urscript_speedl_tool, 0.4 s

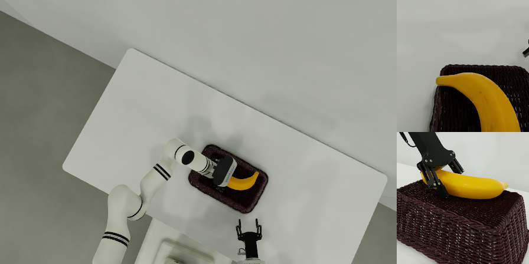R 197 1214 -214, -1 51 86, 100 -5 3, 58. L 118 1173 -50, 53 80 -29, -48 0 -88, 59. Camera 1292, 0 99 12, 100 0 0

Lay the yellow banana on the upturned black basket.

speedl(in_tool([0.000, 0.000, 0.000, 0.00, 0.00, 0.00]), a=5) # right
rq_move(0) # right
speedl(in_tool([0.011, 0.001, -0.020, 0.00, 0.00, 0.00]), a=5) # left
rq_move(2) # left
